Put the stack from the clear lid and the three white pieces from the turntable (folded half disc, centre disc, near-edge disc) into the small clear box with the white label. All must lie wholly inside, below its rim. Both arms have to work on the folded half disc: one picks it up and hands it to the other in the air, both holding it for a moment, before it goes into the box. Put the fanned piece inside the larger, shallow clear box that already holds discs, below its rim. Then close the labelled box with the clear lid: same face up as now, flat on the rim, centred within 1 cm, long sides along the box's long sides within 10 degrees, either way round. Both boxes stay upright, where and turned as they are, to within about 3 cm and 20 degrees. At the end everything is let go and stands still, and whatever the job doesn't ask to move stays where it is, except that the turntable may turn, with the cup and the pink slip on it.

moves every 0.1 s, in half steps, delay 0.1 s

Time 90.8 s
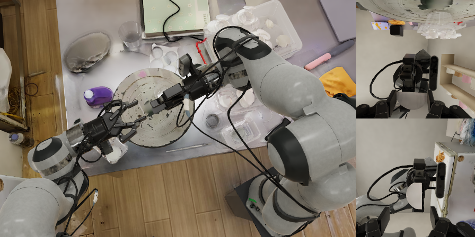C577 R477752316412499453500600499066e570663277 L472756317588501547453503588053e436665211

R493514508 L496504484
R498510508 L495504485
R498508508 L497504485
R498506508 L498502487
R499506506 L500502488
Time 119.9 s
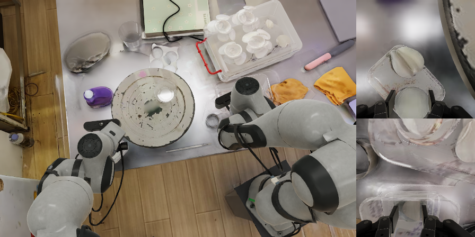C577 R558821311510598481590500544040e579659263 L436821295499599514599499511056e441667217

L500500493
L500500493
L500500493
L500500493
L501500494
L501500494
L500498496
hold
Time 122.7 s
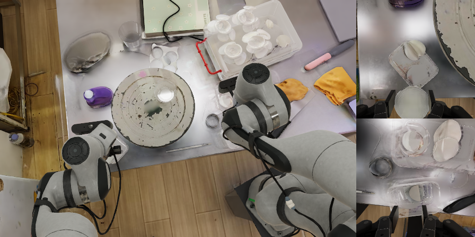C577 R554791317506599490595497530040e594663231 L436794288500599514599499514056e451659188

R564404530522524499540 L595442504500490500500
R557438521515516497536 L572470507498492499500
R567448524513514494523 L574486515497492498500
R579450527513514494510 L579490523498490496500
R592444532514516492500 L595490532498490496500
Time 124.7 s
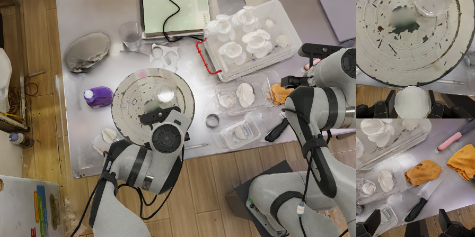C577 R596755334503598519599500488089e590677202 L491783296498599515597498526056e459659189

R601452528514514492500 L599506548496492500500
R587462522512510491500 L583506543496494500500
R591462522510510490500 L585508544496494500500
R595462527510510490500 L588508548497492501500
R605458530512514491500 L598508550497492501500
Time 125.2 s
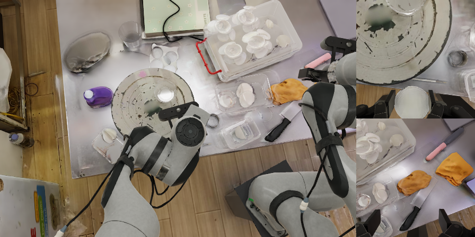C577 R608748338504596526598502480089e590677202 L504783299498599515596498528056e458661197

R592468525508510491500 L582508545497492501500
R584474523506508490500 L587510545497492501500
R578478522504506489500 L588512548497492501500
R578478524504506489500 L597512551497490501500
R568484518502504489500 L580512546497492501500
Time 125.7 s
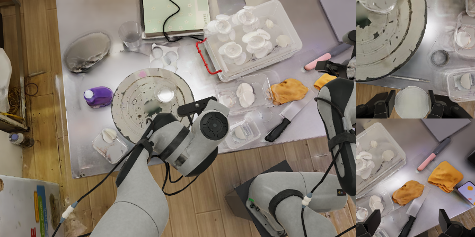C577 R617742342505594533596505473089e589677202 L519782302497599514595498530056e459663207

R558490512498502487500 L582514550499492502500
R546496508497500489500 L585516553499490502500
R540500507495500488500 L594516557500490504500
R538500506497500489500 L575518550500490504500
R536500505497500489500 L578524552500490504500
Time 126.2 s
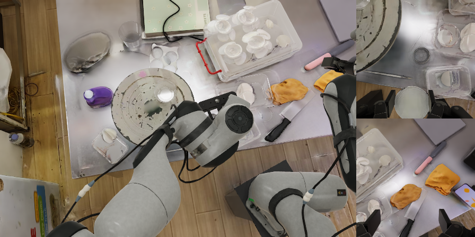C577 R621741343505594534595505471089e589676204 L534781305498599513595498532056e461668217

R536500505498500487500 L581530556501490503500
R536498505498500487500 L589532558501488503500
R536498505498500487500 L570532554501490505500
R537500503497500489500 L568552551501488505500
R536500502497500489500 L564570549501486505500
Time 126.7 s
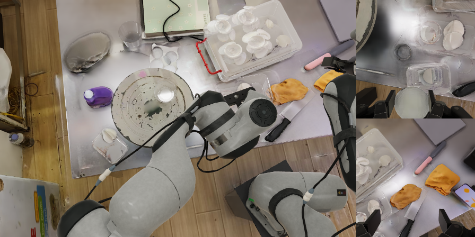C577 R621741344505594534595505471089e589675204 L548782308499599512594497534056e466674226

R536500502497500489500 L567582548501484505500
R535500504497500489500 L548600541501486505500
R535500504497500489500 L528606535503486506500
R535500504497500489500 L510604531503488506500
R535500504497500489500 L504592530506490506500
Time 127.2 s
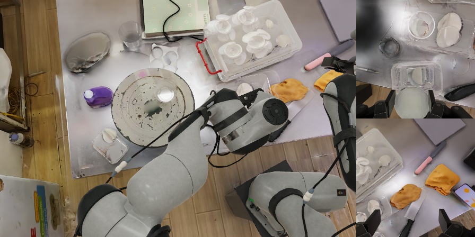C577 R621741344505594534595505471089e589675204 L556793309497599510592499539056e471681233

R535500504497500489500 L503574532507490504500
R532500505497498489500 L505564531509492505500
R523500504498498492500 L505558528509492505500
R512498503 L505554528509494505500
R506498501 L506554526508494502500
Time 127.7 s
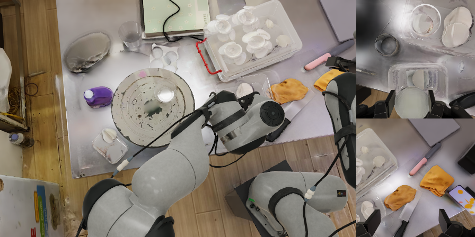C577 R625741344509594533596501471089e588674206 L556802309496600509591500541056e473685236

R503496499 L506554526508494502500
L504554525507494504500
L502556524509494505500
L502550524509494505500
L504544525509494505500
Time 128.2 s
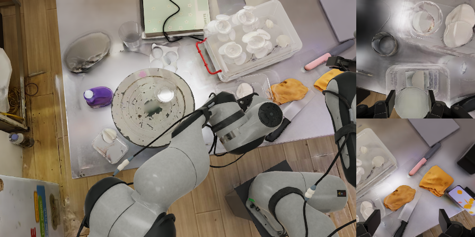C577 R625741344509594532596501471089e588674206 L556805309497600509591499542056e474686238

L504538525507496504500
L504536525508496502500
L504534525508496502500
L502534524507496504500
L502536524507496504500
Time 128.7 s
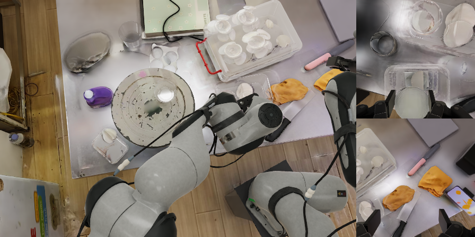C577 R625741344510594532596500471089e587674206 L556806309497600509591499542056e474687238

L500536523507496504500
L500536523507496504500
L500536523507496504500
L500536523507496504500
L500536523507496504500
L504532521507496504500
L507522516
L509508512
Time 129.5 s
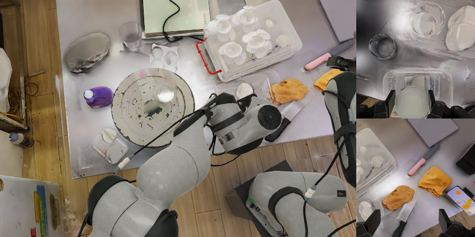C577 R625741344510594532596500471089e587674206 L555810311495599511590500543056e475688239

L507498511
L505494512
L502494513
L500496507
L500500504
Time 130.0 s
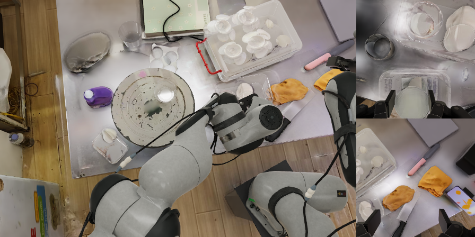C577 R625741344510594532596500471089e587674206 L556810312495599512590499543056e476690239

hold
hold
hold
hold
hold
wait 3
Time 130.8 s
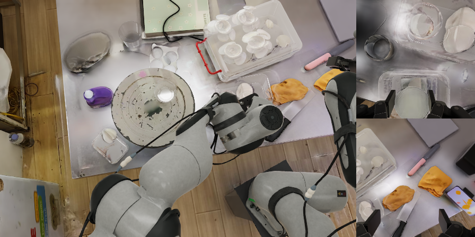C577 R625741344510594532596500471089e587674206 L557810312495599513590499544056e476690240

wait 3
L499512502
L500524504
L500534504500502500500
L502538504
L505534503
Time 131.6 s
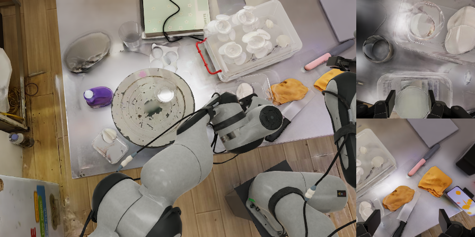C577 R625741344510594533596500471089e587674206 L556813313494599513590500543056e476691240

L510524503
L510518503
L509516505
L507516504
L507518504
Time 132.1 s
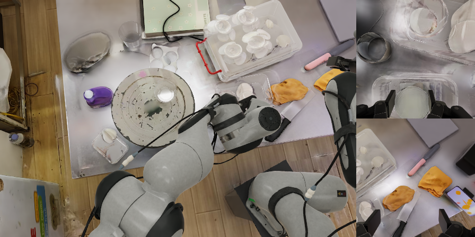C577 R625741344510594533596500471089e587674206 L556818312493599512590501543056e478694242

L507518504
L508512502
L510506503
L509502505
L509500505
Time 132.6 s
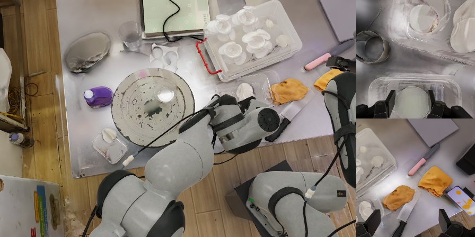C577 R625741344510594532596500471089e587674206 L556821312493599512590501543056e478695243

L507500504500500496512
L505500503500500496512
L505502503500500496511
L504502500
L504502500
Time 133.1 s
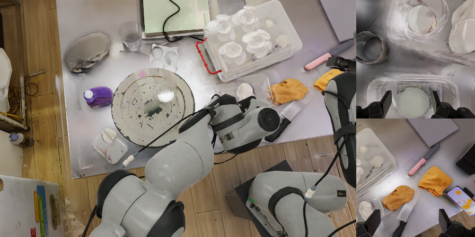C577 R625741344510594532596500471089e587674206 L556820313493599512590501543067e478695243

L504502500
hold
hold
hold
hold
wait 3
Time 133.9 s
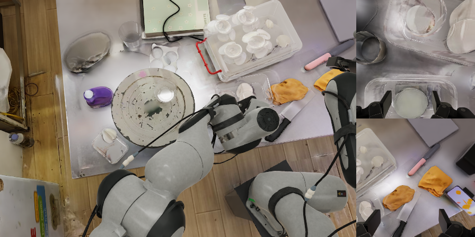C577 R625741344510594532596500471089e587674206 L557821313495599513590499543067e478696243

hold
L498498496
L498498496
L498498496
L498498496
L498498496
L498498496
L498498496
L498498496
L498498496
L498498496
L499498495
L499498495
L500498496
L500498496
L500498496
L500498496
L500498496
L500498496
L500498496
L500498496
L500496496
L499496497
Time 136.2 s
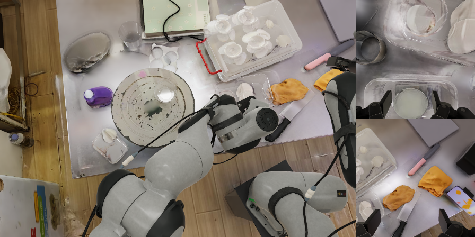C577 R625741344510594532596500471089e587674206 L557821313495599513590499543067e478696243

hold
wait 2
L497474501
L497450501
L497416501501506503500
L491390499500512504500
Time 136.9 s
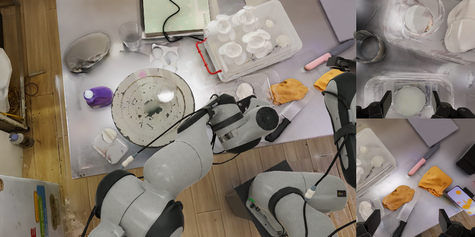C577 R625741344510594532596500471089e587674206 L558818313497599512590497543067e477694242

L484364495499520506500
L480350495499528506500
L445358491499534506509
L414374490499538506509
L390416487499534506508
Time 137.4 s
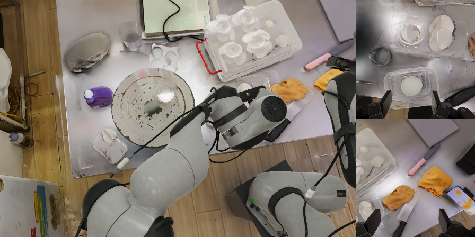C577 R625741344510594532596500471089e587674206 L557793314499599513596497528072e472684235

L379452486499526506500
L381476482500522504500
L418490485501514503500
L425494487502514501500
L425492487502516501500
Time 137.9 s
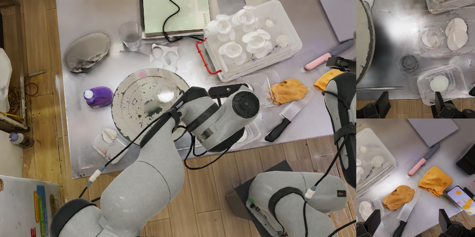C577 R625741344510594532596500471089e587674206 L537785313499599511599499512076e461673226

L416490489502518501500
L430488494502514501500
L424486496504514500500
L422486495504516500500
L414486492503518499500
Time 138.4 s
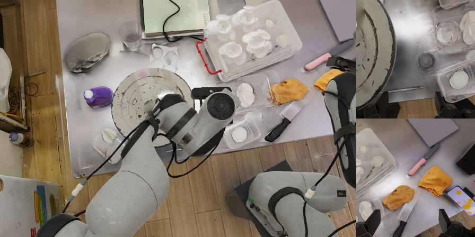C577 R625741344510594532596500471089e587674206 L523786311500599510600499502076e457668219

L430484494504514500500
L427482495504514500500
L427482495503516502500
L418482494503518502500
L434482499504514500500
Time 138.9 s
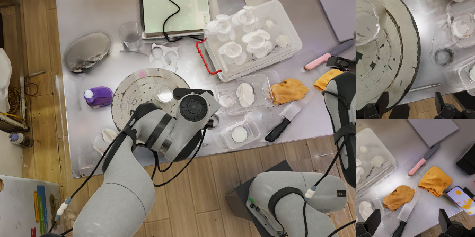C577 R625741344510594532596500471089e587674206 L507786309502600509600499492076e454665212

L431482500504514500500
L425482498504516500500
L416482498504520500500
L432482502506516501500
L427482502505514503500
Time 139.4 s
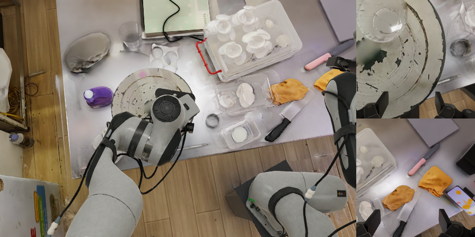C577 R625741344510594532596500471089e587674206 L492786308504600508598498482076e453662206

L426480501505516503500
L417480501504518500500
L434480503504514500500
L429480503504516500500
L427480502503518502500
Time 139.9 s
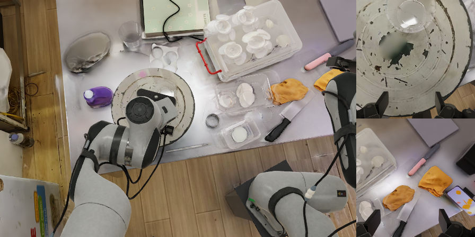C577 R625741344510594532596500471089e587674206 L477787307504600508596498472076e453661201

L418482502504520500500
L435482504504514500500
L432482502504514500500
L429482503503516502500
L418480502503520502500
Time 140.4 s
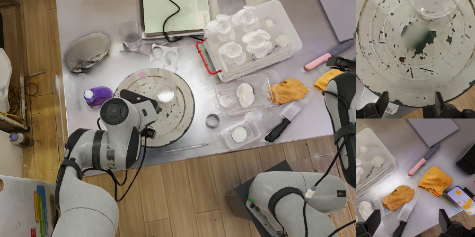C577 R625741344510594532596500471089e587674206 L463787306505600507593498463076e452660199

L435480504503516502500
L432480502504516500500
L430482501503518499500
L419482500502520501500
L435482502502514501500
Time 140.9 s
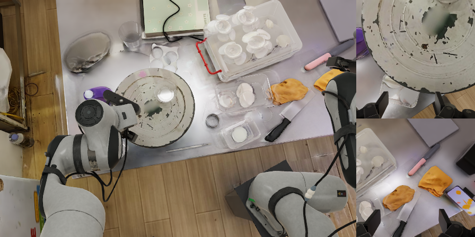C577 R625741344510594532596500471089e587674206 L448786305506600508588498453076e450660198

L433484501502514501500
L430488501500516500500
L421490501500518500500
L437490501500514500500
L444512505498520499500
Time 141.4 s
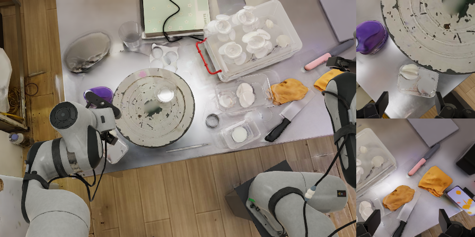C577 R625741344510594532596500471089e587674206 L433786304506600508584500446076e448660198

L450534511497528498500
L454546515497530498500
L477568524497528498500
L499584534498524499500
L515592538500524500500
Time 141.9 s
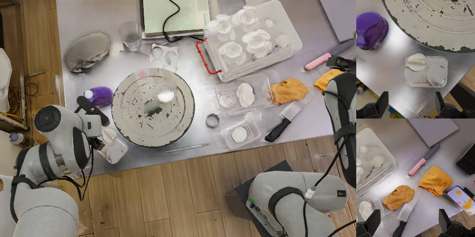C577 R625741344510594532596500471089e587674206 L424792302507600506575498434076e444661201

L519592539499518502500
L521582535499514502500
L520570534499510502500
L515554534500506504500
L511542534500504504500
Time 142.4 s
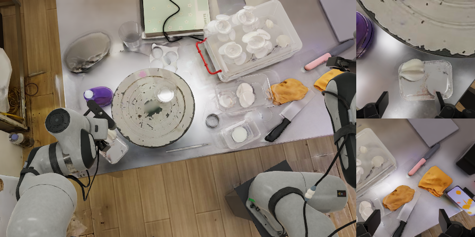C577 R625741344510594532596500471089e587674206 L427807303510599505570497429076e438665211

L509534533
L506530534
L504528533
L503528532
L503528532
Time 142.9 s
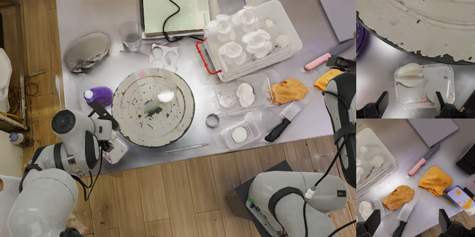C577 R625741344510594532596500471089e587674206 L429812304510599505570497428076e436667215

L502528533
L502526533
L500520532
L500514532
L498510531
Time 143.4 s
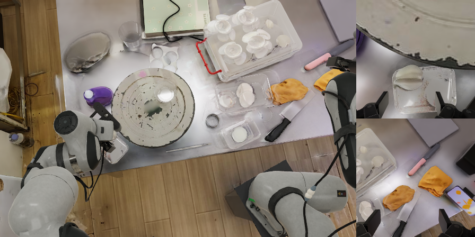C577 R625741344510594532596500471089e587674206 L430815304510599505570497428076e435668217

L498510531
L498510531
L498510531
L498510531
L498510531
L500510528
L501508519
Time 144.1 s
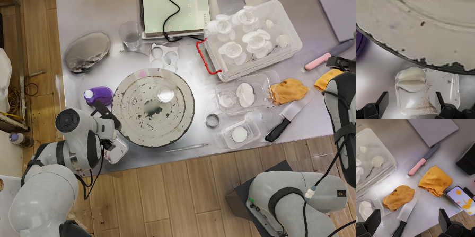C577 R625741344510594532596500471089e587674206 L430815306508600505570498428076e435669219

L499506509
hold
L498496496
L498494496
L499494495
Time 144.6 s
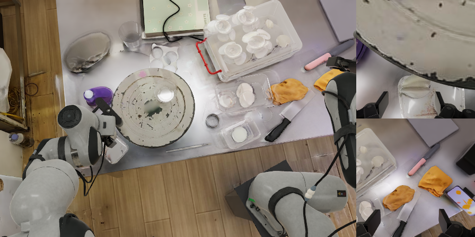C577 R625741344510594532596500471089e587674206 L430817309508600505569498428076e434670221

L499494495
L499494495
L499494495
L499494495
L499494495
L499494495
L499494495
L499494495
L499494495
L499494495
L501506494
L506516494
L506518494
L508526493
L509530496
L510534499
L509534501
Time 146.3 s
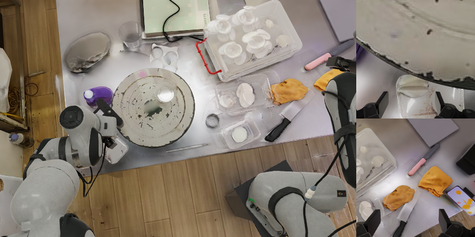C577 R625741344510594532596500471089e587674206 L430818308507600504569498428076e434671222

L508536502
L505536503
L505536503
L504532505
L506526506
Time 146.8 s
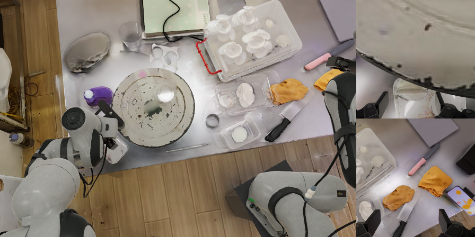C577 R625741344510594532596500471089e587674206 L431821307507600504569498428076e433672224

L506522506
L506518506
L505516507
L503516506
L503516506
L503516506
L503516506
L505516507
L504516505
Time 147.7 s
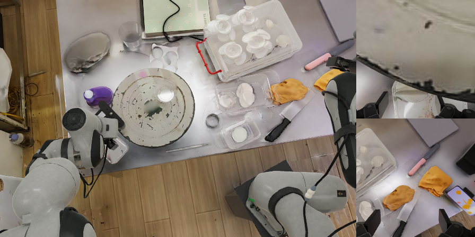C577 R625741344510594532596500471089e587674206 L431823307507600504569498428076e433672224

L504512505
L502508504
L501506503
L500504504
L500504504
L501504503
L502504504
L502504504
L502504504
L500504504
L500504504
L501504503
L501504503
L501504503
L501504503
L501504503500500500478
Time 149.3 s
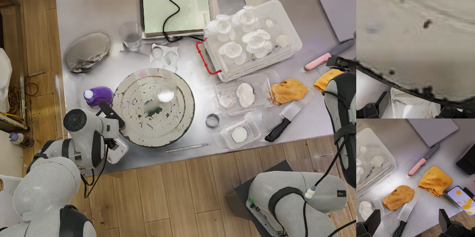C577 R625741344510594532596500471089e587674206 L431824307508600505569498428076e433673225

L501504503500500500478
L501504503500500500480
hold
hold
hold
